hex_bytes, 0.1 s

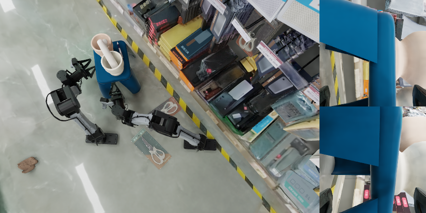R -294 1103 415, -23 1 97, -1 -100 1, 86. L -452 1104 571, 74 0 67, -1 -100 2, 86. Camera 1271, -3 97 26, 100 3 0

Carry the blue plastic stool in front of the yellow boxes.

7FB8018428067F38081E97FD7F98398087EE7FB1E1
